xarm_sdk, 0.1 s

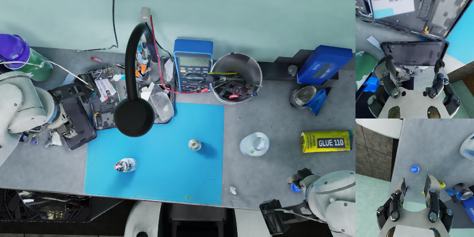R 211 -251 66, 0 -1 -100, 93 38 0, 51. L 387 338 43, 0 -2 -100, -89 -46 0, 99. Camera 290 1 890, 11 6 -99, 1 -100 -6
right.set_servo_cartesian([210.7, -251.3, 65.7, -179.8, 0.3, 112.0])
right.set_gripper_position(360)
left.set_servo_cartesian([386.9, 338.4, 43.5, 179.8, -0.9, -62.7])
left.set_gripper_position(703)

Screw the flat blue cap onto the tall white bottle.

right.set_servo_cartesian([210.8, -254.3, 64.5, -179.8, 0.3, 111.8])
left.set_servo_cartesian([386.5, 338.2, 43.0, 179.7, -0.8, -62.7])
left.set_gripper_position(702)
